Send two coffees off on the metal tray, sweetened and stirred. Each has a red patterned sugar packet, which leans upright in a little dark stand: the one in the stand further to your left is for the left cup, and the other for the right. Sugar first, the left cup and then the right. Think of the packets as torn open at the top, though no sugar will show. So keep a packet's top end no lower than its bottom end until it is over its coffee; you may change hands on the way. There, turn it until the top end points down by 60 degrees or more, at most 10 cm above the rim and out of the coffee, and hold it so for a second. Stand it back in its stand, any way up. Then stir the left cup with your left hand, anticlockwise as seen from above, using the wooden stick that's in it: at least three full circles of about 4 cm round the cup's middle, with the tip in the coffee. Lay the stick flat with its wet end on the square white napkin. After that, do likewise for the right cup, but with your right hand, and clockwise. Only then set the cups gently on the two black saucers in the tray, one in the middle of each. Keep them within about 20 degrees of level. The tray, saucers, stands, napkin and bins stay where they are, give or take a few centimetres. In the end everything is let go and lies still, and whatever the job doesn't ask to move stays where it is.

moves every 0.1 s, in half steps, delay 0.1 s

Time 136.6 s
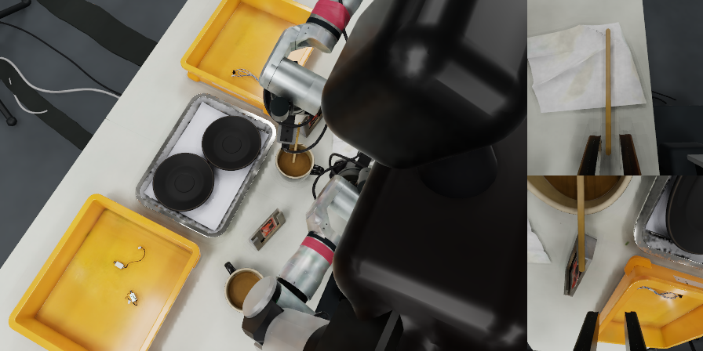C572 R520708365505593535401499515019e553623388 L562735329528580554589500454015e509672242

R502502495 L479438468
R507506478 L465442441500500500516
R512508462500502500500 L462450421500500500516
R500500500 L500500500500500500509
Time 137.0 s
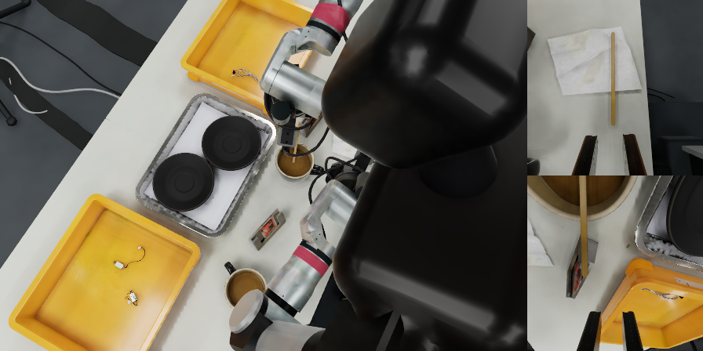C572 R521709361505593535401499517019e552624387 L556724320527579555589500455030e504671237

R500500500 L500500500
L504474494
R501502488 L493490486
L502500499
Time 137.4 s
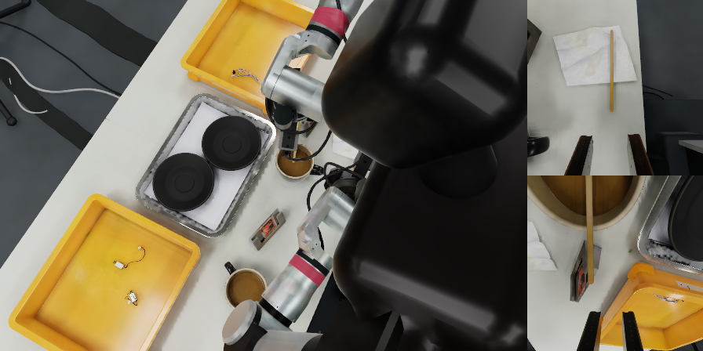C572 R521709361505594535401499517019e551625387 L556724320527580554589501455031e502671234

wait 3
R504504491 L495500494499502494500
R507506483 L488500486496502488500
R512510467 L462500465492500484500
R515514454 L451498449489500479500
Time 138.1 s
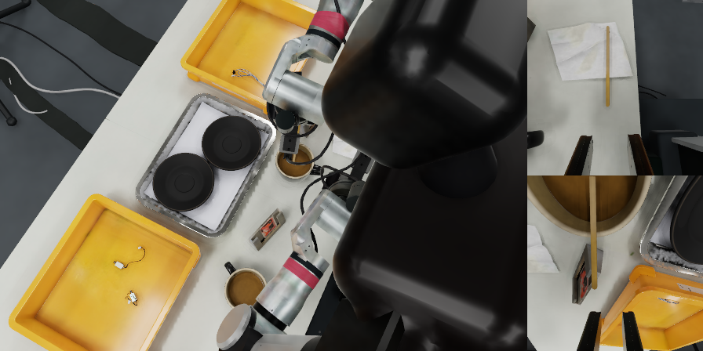C572 R522710358505593536401499517019e550627385 L555724316535579551588490454031e497668229

R516524460 L432494429489496488500
R513530473 L423486416490494494500
R510534493e490510489 L416484406479484495500
R506536504e495506494 L407484406471476497500e467446418
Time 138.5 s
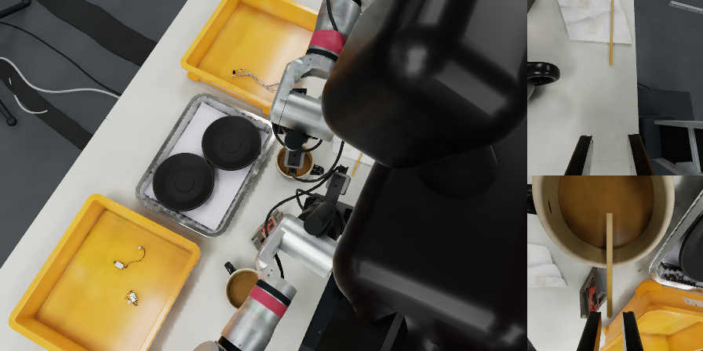C572 R525716352505594535401500517019e548631383 L540722298539581544590478462031e486659216

R500524509 L402484413462466499500e475450434
R502514504 L395488414453456500500
R501506502500498500482 L388486429452452502500
R500502500500498500482 L378488441452450507500
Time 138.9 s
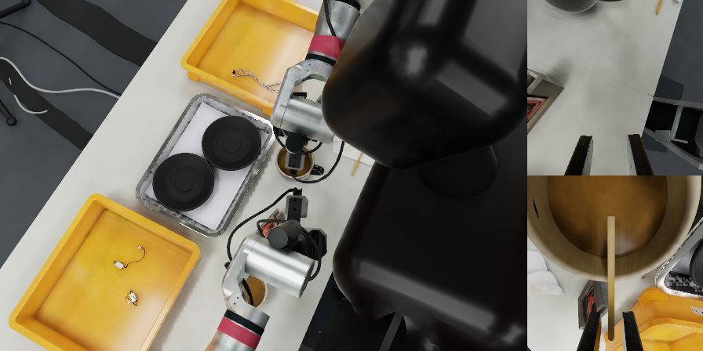C572 R525719353505593536401499516007e548632382 L520720280529592525595470500031e480649207

R499502498500500500494 L373492455454450512500
L368494462456450516500
L373494475461450516500e484490526
L376496487464452518500e487500536
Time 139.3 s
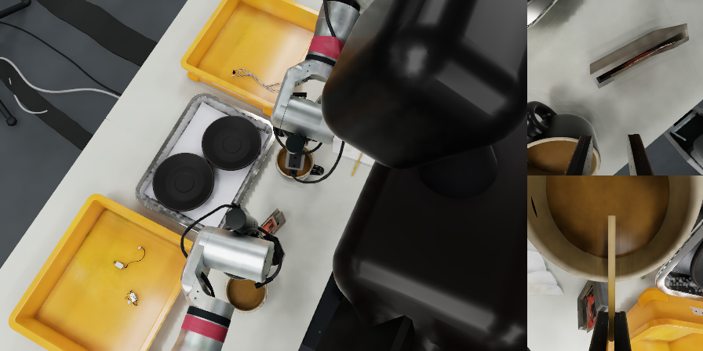C572 R525719353505593536401499516004e547632382 L497719271517598503591483539031e475643208

L415498496475466513500
L443496502485478510500
L472498503494490505500
L491496505
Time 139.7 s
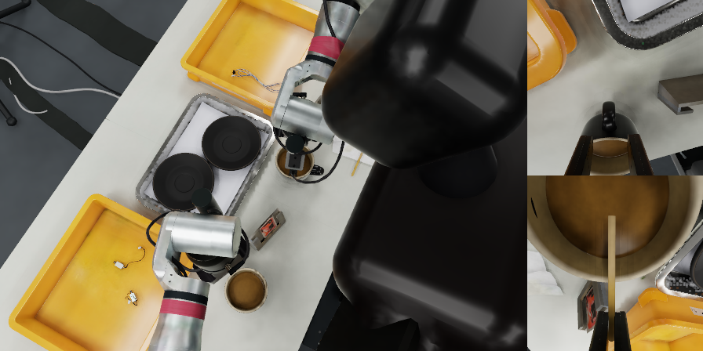C572 R525720353505593536401499516004e547632382 L481719269509599489580499560031e473643213

L497498504
L497498504
L497498504
L497498504
L497498504
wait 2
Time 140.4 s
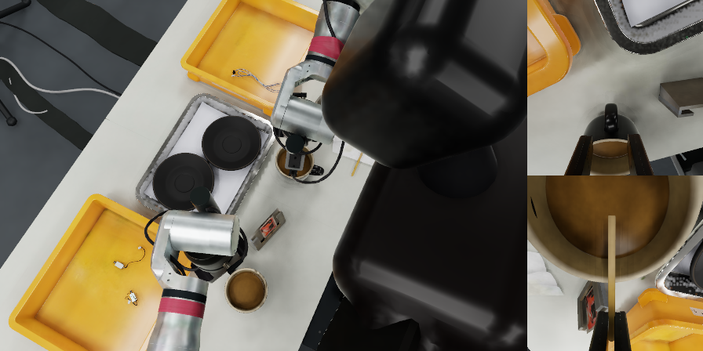C572 R525720353505593536401499516004e547632382 L481718269509599490580499560031e473643214

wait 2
R504494503502504499497
R506488504502506499497
R520478492511532495497
R532468484520558492497
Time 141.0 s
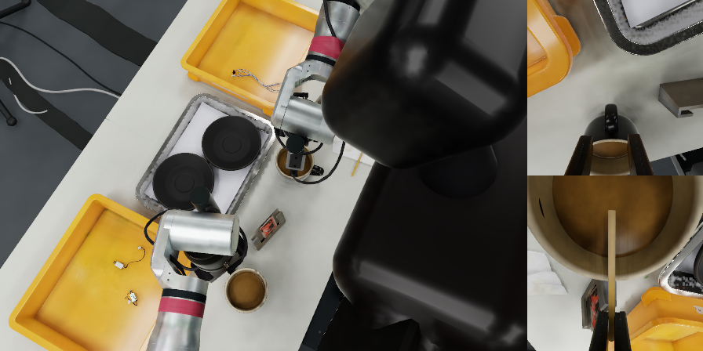C572 R528717353511592538404500528004e546633380 L481718270509599490580499560031e473643214

R531470464521566489497
R528472459522570486497e452512455
R517474455520572483497e451502453
R506472459521570480497
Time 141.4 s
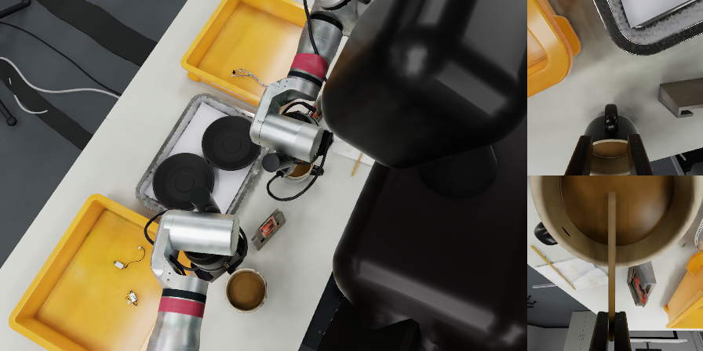C572 R535712345542582538432501573004e539637373 L481718270509599490580499560031e473643214

R497474459517570480497
R492478459511568478497
R487480466508568476497e477494478
R484482468506568477497e478490480
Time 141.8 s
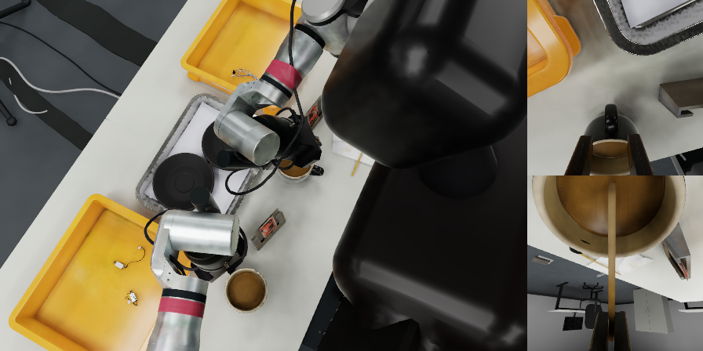C572 R534708336570569516477501597004e534639366 L481718270509599490580499560031e473643214

R473482478504564478497
R472484481499564476497
R478488493498556479497
R486490503498548483497
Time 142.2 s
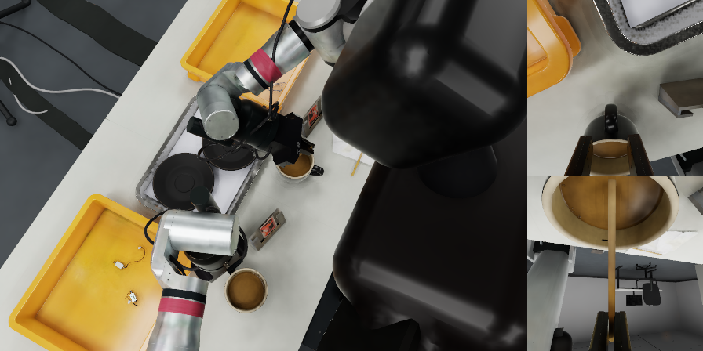C572 R529705332580556481523500597004e533638364 L481718270509599490580499560031e473643214

R513492512500526491497e512484528
R538496521501508497497e521476545
R543496505
R541496484
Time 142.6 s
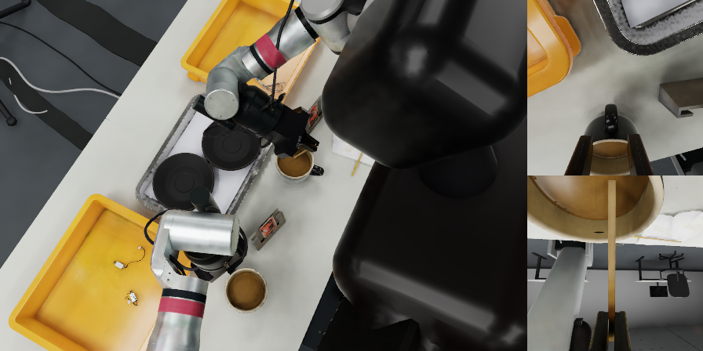C572 R534704333580553472534498594004e535637368 L481718270509599490580499560031e473643214

R522496464
R502498456e483490489
R475498461e467488470
R460496478
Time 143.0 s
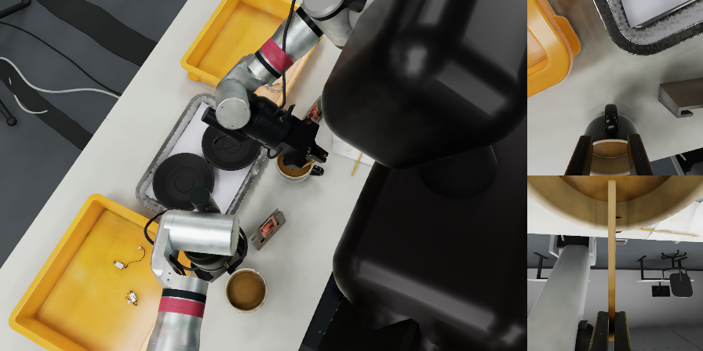C572 R536704326580553471534499594004e535636369 L481718270509599490580499560031e473643214

R454496503
R455496521
R475496540
R495496547e496480509
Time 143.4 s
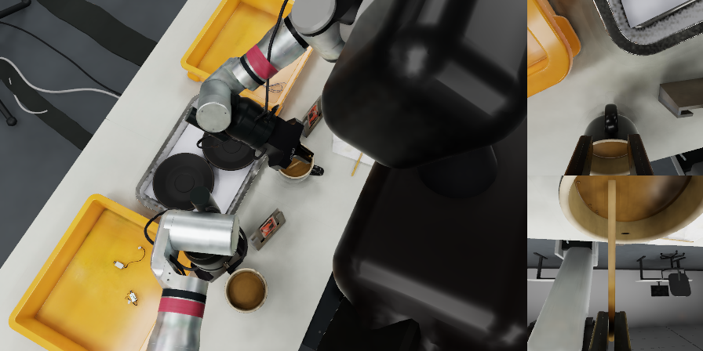C572 R528704328580553472534499594004e530635363 L481718270509599490580499560031e473643214

R522498543e507472530
R536498531
R544496502
R542496481
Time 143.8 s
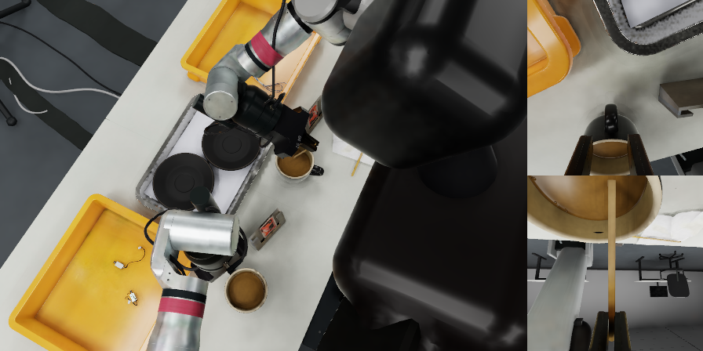C572 R534704333580553472534499594004e532632367 L481718270509599490580499560031e473643214

R522496464
R501498459
R476498463
R457496473
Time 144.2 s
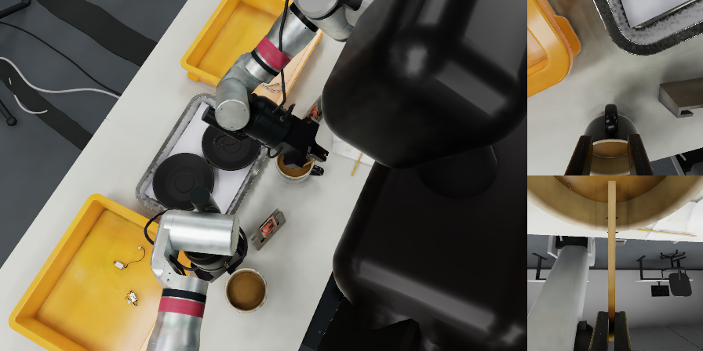C572 R536704325580553472534499594004e532633367 L481718270509599490580499560031e473643214

R451496500
R455496521
R477496539e488490490
R496496545e498484510
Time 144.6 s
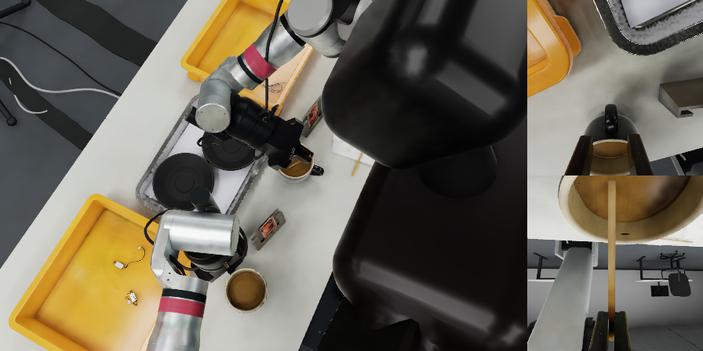C572 R528704328580553472534500594004e529633363 L481718270509599490580499560031e473643214

R520498544
R538496530
R544496502
R543498483
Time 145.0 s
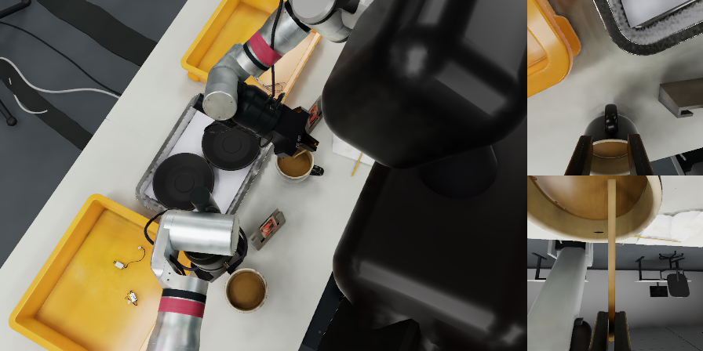C572 R534704333580553472534499594004e531631367 L481718270509599490580499560031e473643214

R522498464
R502498456
R475496461
R458496474
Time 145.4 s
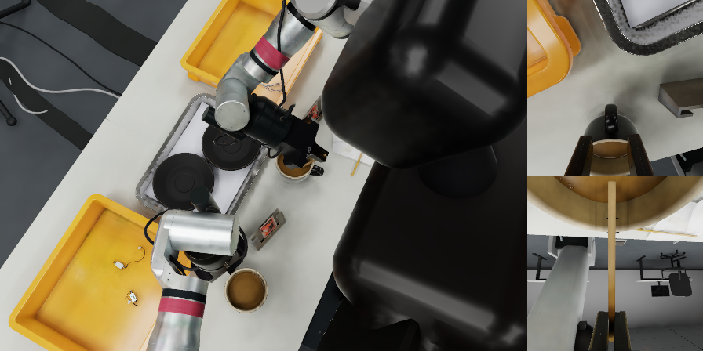C572 R537704326580553472534498594004e531631367 L481718270509599490580499560031e473643214

R452496502
R455496521
R474496538
R496496545
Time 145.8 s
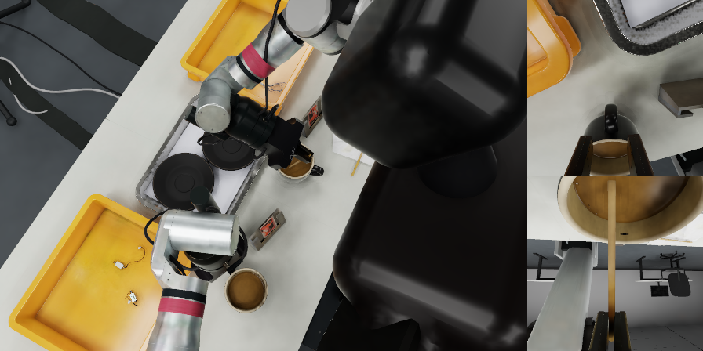C572 R528704328580553472534499594004e528632363 L481718270509599490580499560031e473643214

R521498541
R540498529
R546498501
R543496483
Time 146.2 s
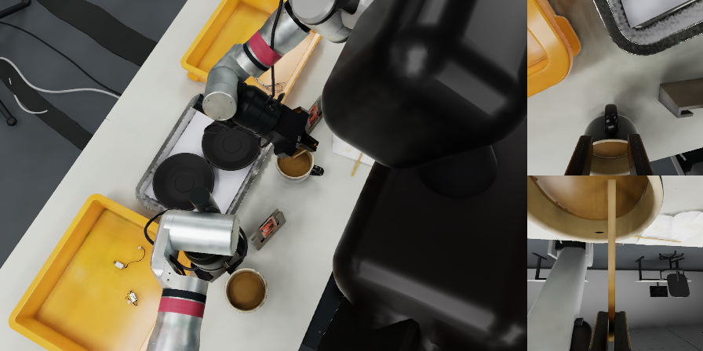C572 R534704333580553472534499594004e531631367 L481718270509599490580499560031e473643214

R519496472
R498498474
R474498489
R458496506
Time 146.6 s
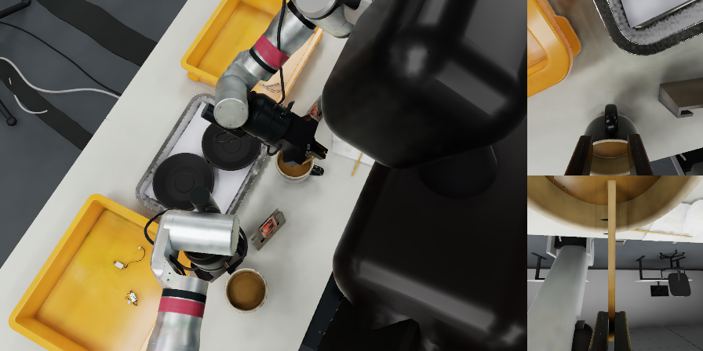C572 R535704329580553472534499594004e531631368 L481718270509599490580499560031e473643214

R471496508
R489496501
R497496499
R497496499
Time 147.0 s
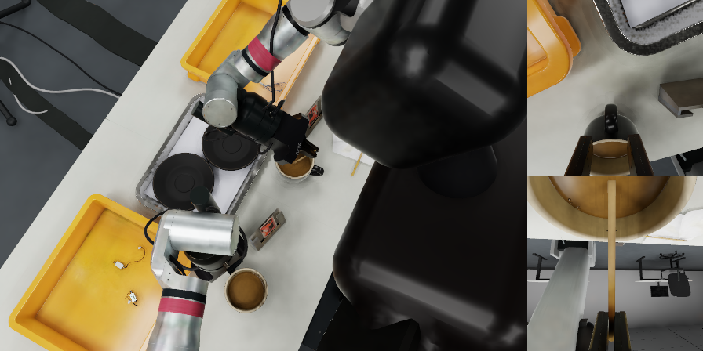C572 R532704330580553472534499594004e529631365 L481718270509599490580499560031e473643214

R497496499
R498496501
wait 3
R502486499
R504472498
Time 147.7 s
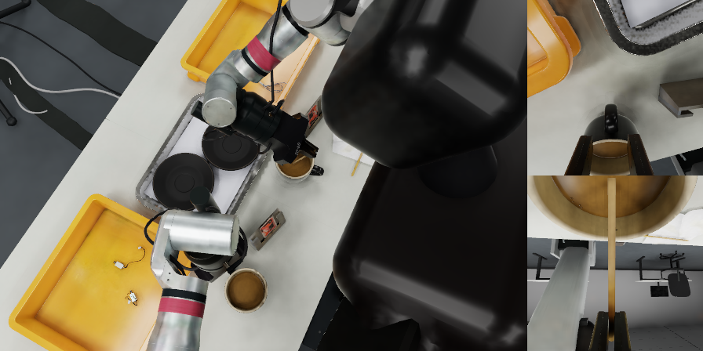C572 R532703329580553472534499594004e530629366 L481718270509599490580499560031e473643214

R506448499
R511430499497500504497
R531444511493496517497
R551468521488490529497
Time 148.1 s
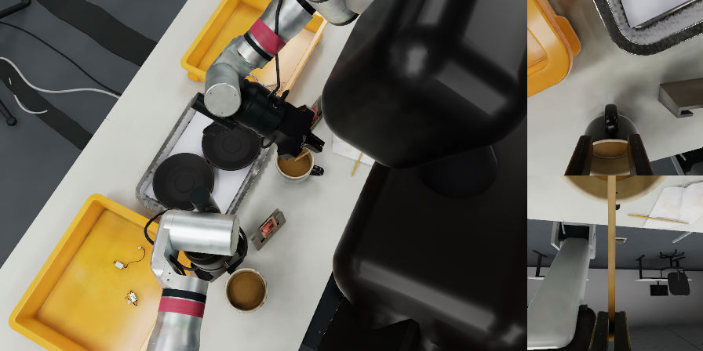C572 R535691329578556471532503595004e535621375 L481718270509599490580499560031e473643214

R573502537483482542497
R585528544480478553497
R591544550483474554497
R586552555485472555497
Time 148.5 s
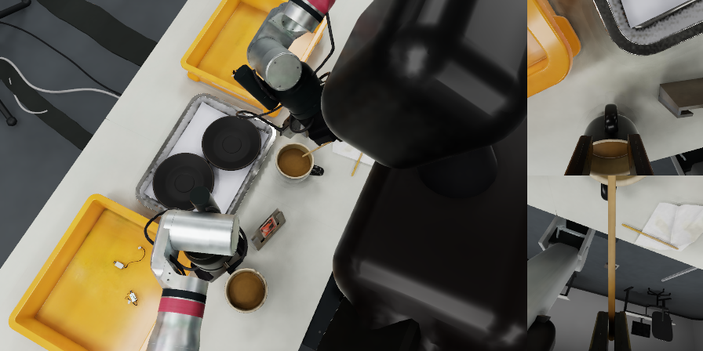C572 R551696338557578474510524597004e555611389 L481718270509599490580499560031e473643214

R578556557487468554497
R575558558491468552497
R568562558495466552497e630482512
R564564559499464550497e619482500
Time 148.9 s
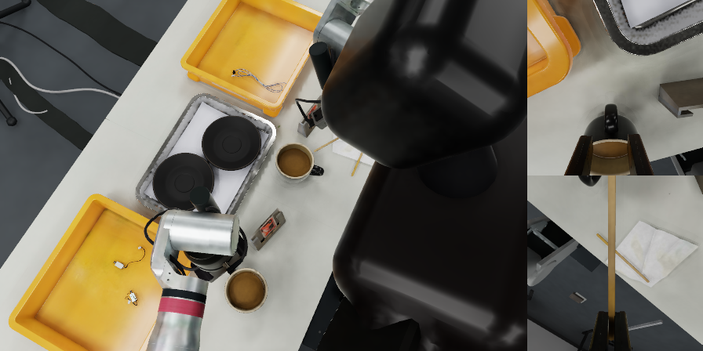C572 R564709350526594480472528592004e580605396 L481718270509599490580499560031e473643214

R560562559502464548497
R558560560506466546497
R555556555507470537497
R553554551508474529497
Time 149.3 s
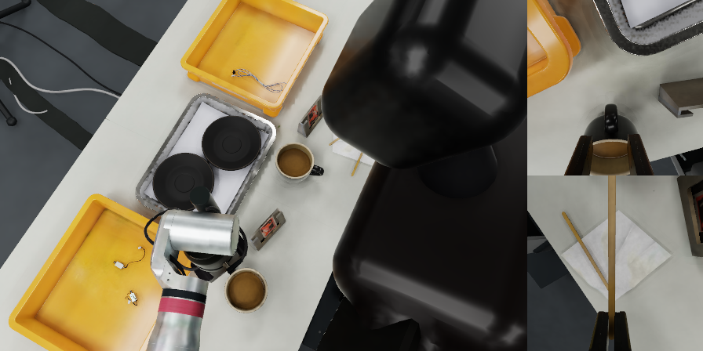C572 R574721363496599486442509581004e596603395 L481718270509599490580499560031e473643214

R542556539506482520497
R537560528504488512497
R522554511500494504497
R511546499
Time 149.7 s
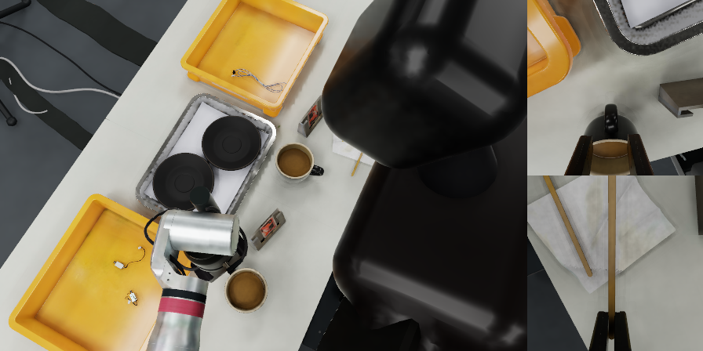C572 R579731370486598489435499576004e599608394 L481718270509599490580499560031e473643214

R502530495e509530495
R502516495e512518496
R504508498500502500514
R502504499500500500513
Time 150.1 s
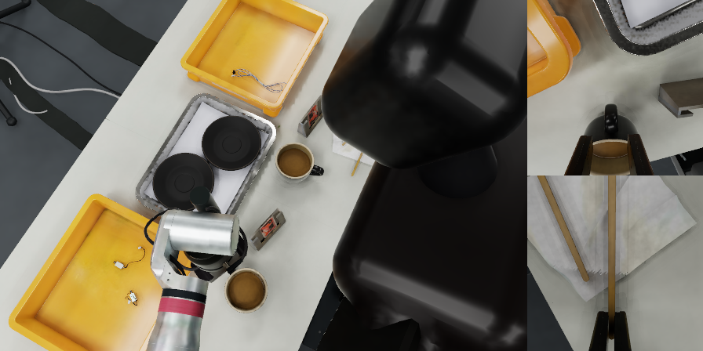C572 R580737370486598489434499575006e601613394 L481718270509599490580499560031e473643214

R501502497500500500509
hold
hold
hold
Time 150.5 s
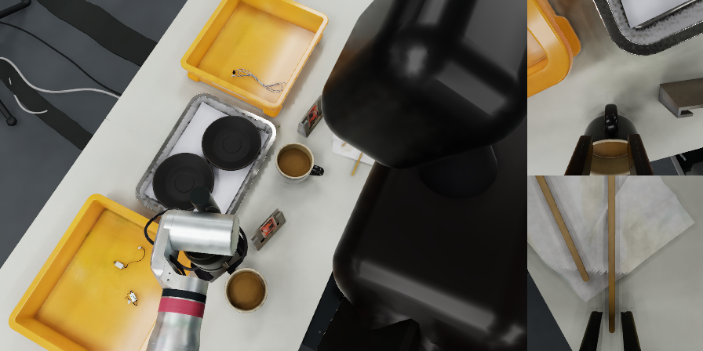C572 R580737369486598489434499575016e601612394 L481718270509599490580499560031e473643214

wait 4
R501486502 L502510499
R504474503 L503520496
R506452508 L507540492
R506436508 L509556491
R505446509 L511556490
